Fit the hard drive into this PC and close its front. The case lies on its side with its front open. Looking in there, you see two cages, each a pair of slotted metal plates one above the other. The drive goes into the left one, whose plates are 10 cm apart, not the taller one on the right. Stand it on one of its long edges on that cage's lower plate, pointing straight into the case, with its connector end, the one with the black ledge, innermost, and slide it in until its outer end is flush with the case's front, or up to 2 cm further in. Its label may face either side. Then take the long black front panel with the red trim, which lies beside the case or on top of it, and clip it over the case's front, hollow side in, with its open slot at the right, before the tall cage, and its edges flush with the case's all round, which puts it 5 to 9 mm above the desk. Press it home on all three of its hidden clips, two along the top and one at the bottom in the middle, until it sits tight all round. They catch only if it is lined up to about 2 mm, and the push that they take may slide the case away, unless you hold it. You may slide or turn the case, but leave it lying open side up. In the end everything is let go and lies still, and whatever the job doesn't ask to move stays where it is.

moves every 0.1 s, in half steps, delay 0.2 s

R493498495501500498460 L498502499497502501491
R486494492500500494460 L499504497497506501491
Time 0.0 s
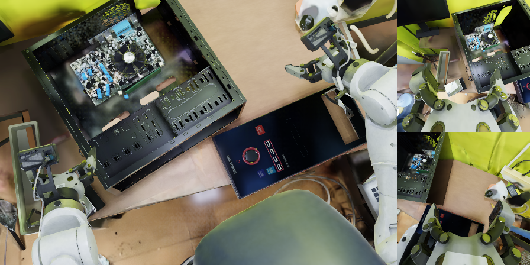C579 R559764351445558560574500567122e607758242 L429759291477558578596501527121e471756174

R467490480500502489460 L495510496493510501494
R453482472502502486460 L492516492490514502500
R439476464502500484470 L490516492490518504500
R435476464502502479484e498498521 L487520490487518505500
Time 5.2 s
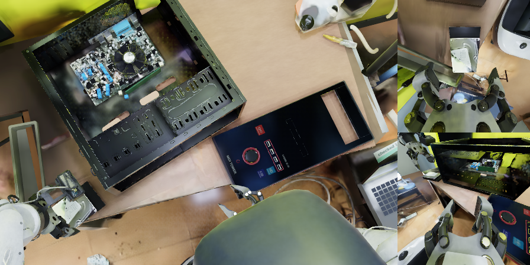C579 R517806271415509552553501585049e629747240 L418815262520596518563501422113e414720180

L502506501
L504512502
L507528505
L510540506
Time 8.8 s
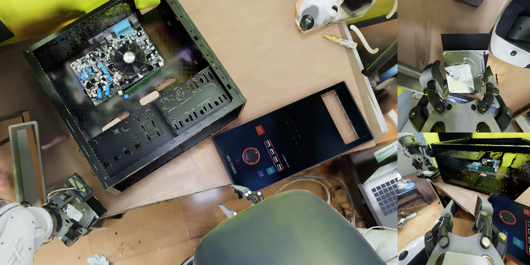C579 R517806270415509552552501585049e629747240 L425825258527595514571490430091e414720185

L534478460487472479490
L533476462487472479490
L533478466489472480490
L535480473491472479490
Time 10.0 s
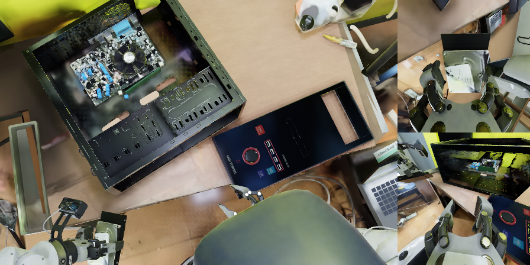C579 R517806270415509552552501585049e629747240 L447816246560576524580441486091e413715172

L542486519504472476490
L542484519502472475490
L541486521502470475490
L543486522504470476490
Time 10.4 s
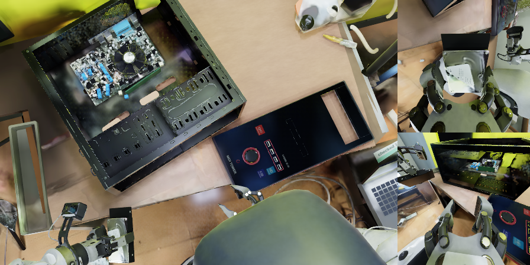C579 R517806270415509552552501585049e629747240 L455814249566565538569428502091e414716169

L544486525504470474490
L545484527506470474490
L549484533508472475490e524534484
L553484539510472476490e530540484
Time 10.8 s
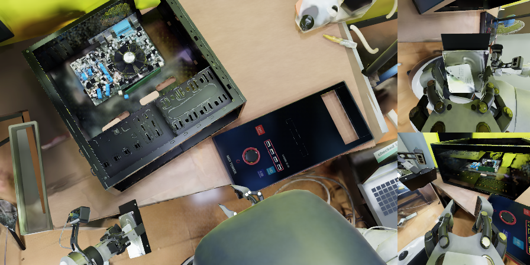C579 R517806270415509552552501585049e629747240 L463813253566552554553417515091e417720167

L554486548514470477490
L555486551515472478490
L537488537512484486490
L534490538512484487490
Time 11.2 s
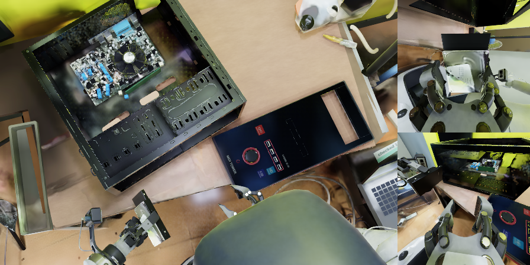C579 R517806270415509552552501585049e629747240 L473811260560538570536409519091e422728165

L538490550516476487490
L542488541514482486490
L540490538512482486490
L540488551515476485490
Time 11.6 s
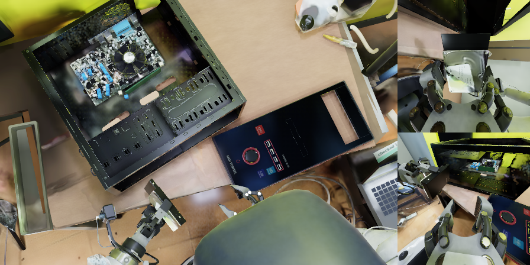C579 R517806270415509552552501585049e629747240 L481810268553526581525404515091e430736166

L540486540514482486490
L535488536512484487490
L527492539511482489490
L532488537511484489490e559534509
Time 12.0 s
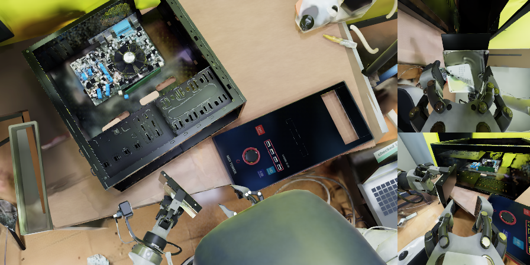C579 R517806270415509552552501585049e629747240 L489810275543515589515402510091e439744168

L518490525508490492490e542522502
L509490521508490492490
L508490523509490495490
L513490521507492494490
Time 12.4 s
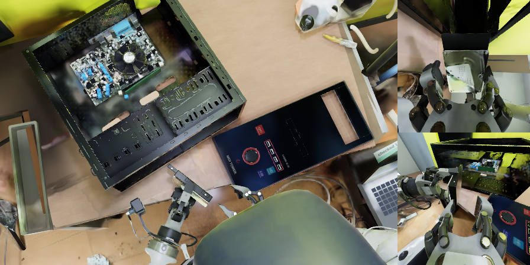C579 R517806270415509552552501585049e629747240 L495810280536509593508401506091e448749170

L510492517506494496490
L505492515506494496490
L505490515506494496490
L507490516506494496490
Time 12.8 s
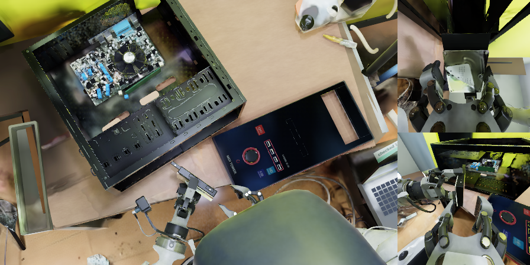C579 R517806270415509552552501585049e629747240 L497809282532505595505400503091e453752172

L507490516506494496490
L502492512503496497490
L497492507
L493492506
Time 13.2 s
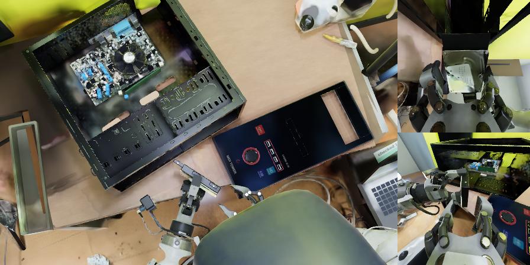C579 R517806270415509552552501585049e629747240 L499809284529502596503400501091e456753173

L495492507
L496492505e508502497
L497492503
L499494502
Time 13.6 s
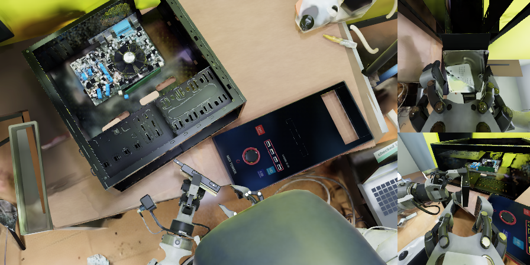C579 R517806270415509552552501585049e629747240 L499809285528502596502400501091e457753173

hold
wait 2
R494500504 L495500502
R488500508 L491500505
R474500515 L480500511
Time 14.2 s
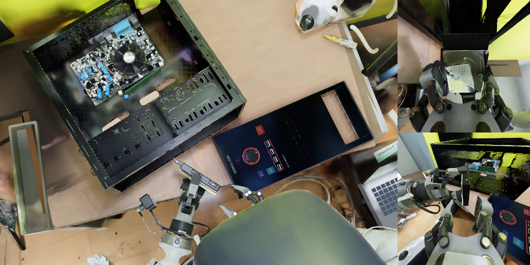C579 R517806271415509552553501585049e629747240 L499808285528501596502400501091e457753173

R465500522 L469500517
R455500529 L461500521503500499490
R452500532 L461500521
R449498533 L469502517
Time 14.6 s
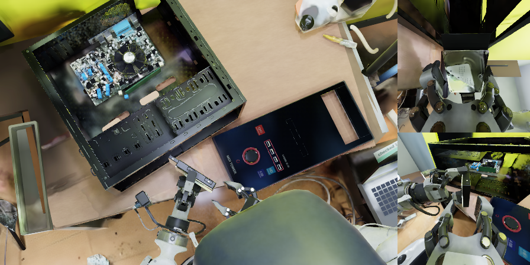C579 R512806274415509552552501585049e626749241 L496808287528501596501400500091e456753174

R453498530 L477500514
R467498521 L486500507e507502499
R473500517 L490500504e510502496
R476502516 L496502500
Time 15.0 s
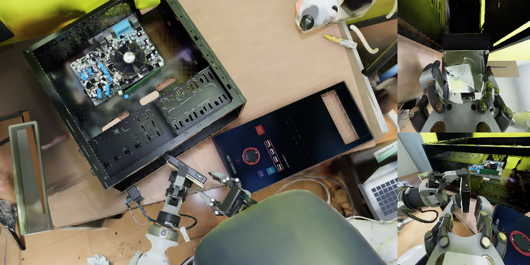C579 R503806279415509552553501585049e619753243 L491808290529500596501400500091e455753177

R476498516 L499504497
R479498513
R485500509
R488500508
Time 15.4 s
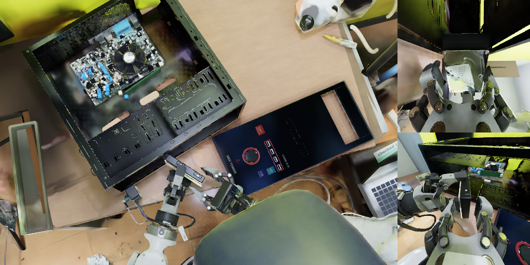C579 R498807282415509552553501585049e616754244 L490808290528500596501400499091e456753176

R488500508
R487500510
R488500508
R491500507
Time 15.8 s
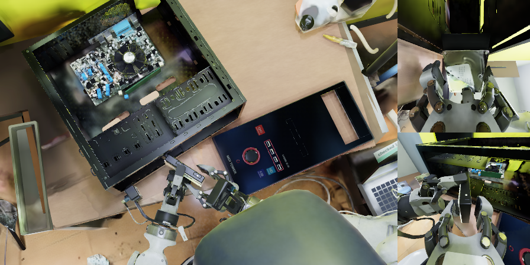C579 R496807283415509552553501585049e614755245 L490808290528500596501400500091e456753176

R494498504
R498500504500500500460
R499500502500500500460 Le510502496
R499500502500500500465 Le510502496
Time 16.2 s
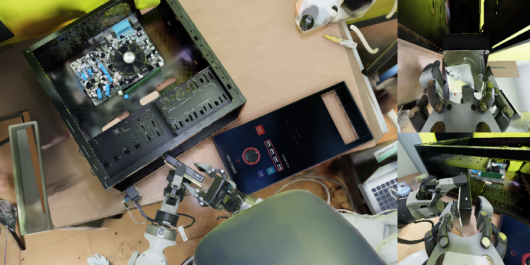C579 R495807284415509552552501585042e612756245 L490808290528500596501400500091e456753176

R500498500499500502480
R499498502499500502480
R497498501500500500480
hold
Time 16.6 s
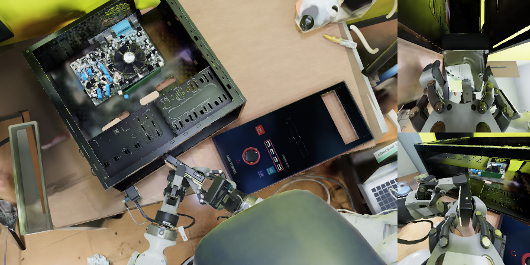C579 R495807284415509552553501585021e612756245 L490808290528500596501400500090e457753175

hold
hold
hold
L502500501500500500521
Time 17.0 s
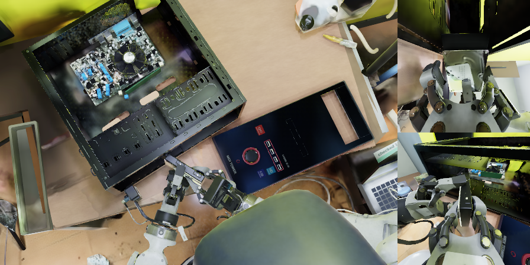C579 R495807285415509552553501585021e612756245 L490808290528500596501400500090e457753175

L502500501500500500521
L500500500500500500518
L498504499
L498504499
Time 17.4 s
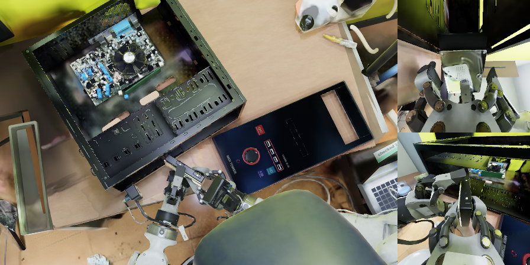C579 R494807284415510552552501585021e612756245 L490808291528499596501400499108e457754175

L498504499
hold
L498502495
L498500490
L492500473
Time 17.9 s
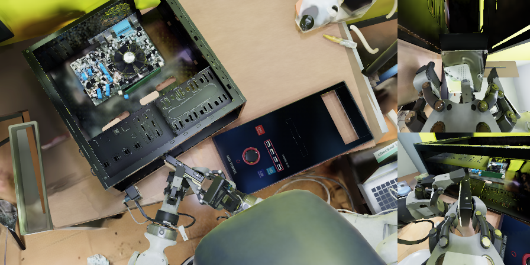C579 R494807284415509552552501585021e612756245 L490808291528500596501400499110e457753175

L489502459
L480502444
L476498438
L469494439e488482445
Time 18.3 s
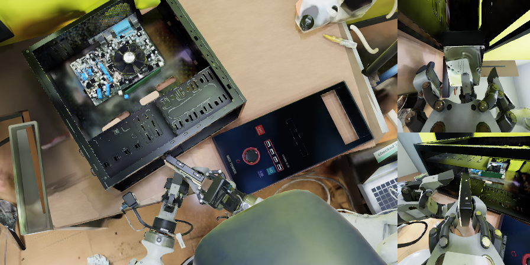C579 R494807284415509552552501585021e612756245 L488808285528499596501400499110e455752171

R499500502 L465490442e489480448
R491500507500504500490 L460484451
R483500515500508500490 L458482459
R472500521499512502490 L459480464
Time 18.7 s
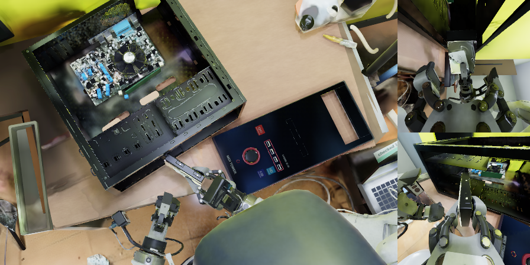C579 R494807285416509553553501585021e611756245 L482806273528500596501400499110e452748161

R464502529499514502490 L461482464
R458502533498518499490 L467484469e491480470
R455500536498520499490 L474486474e498484473
R456500534499520502490 L481492483
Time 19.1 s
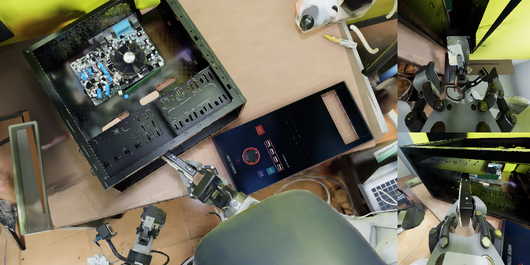C579 R489807290421509560560501580021e604758244 L474802266528499596501400499110e446743155

R458502533499520502490 L489496489
R465502533497520501490 L498498495
R469500528497518501490 L499500497
R480500518500512500490
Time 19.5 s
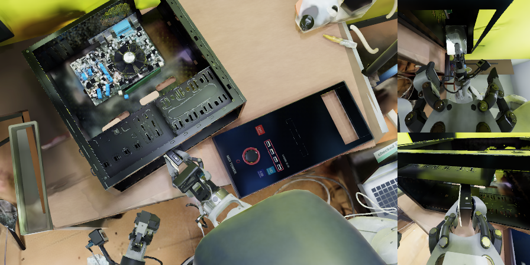C579 R481808297430509571572501570021e592761242 L470801263528500596501400499110e445741152

R483502515500510500490 Le514504493
R485504515500510500490 Le516504492
R485500515500510500490
R487500510498508499490
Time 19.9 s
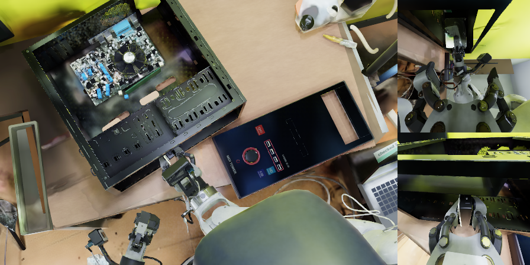C579 R477808301437509578578501563021e583761240 L470800263528499596501400499110e446742151

R489502511498508499490
R489502511500506500490e470498488
R489502511500506500490
R494504504 Le518504492
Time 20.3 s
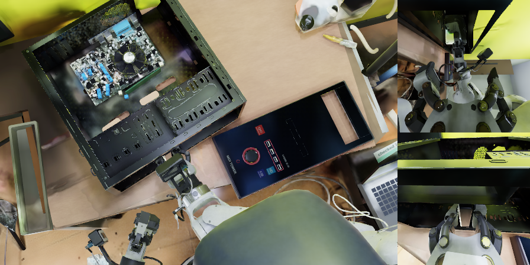C579 R475807304442509581582501558021e578761240 L470800263528499596501400499110e447742151

R496504500 Le518506492
R497502501500502500490
R497502501
hold
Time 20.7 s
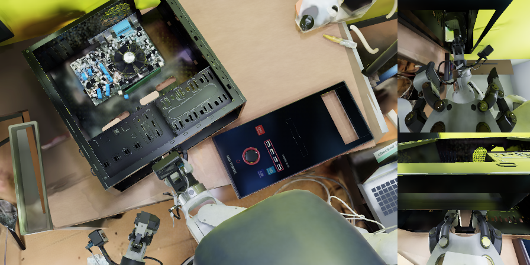C579 R474808305444509583583501556021e575760238 L470800263528499596501400499110e449742150

hold
hold
hold
hold
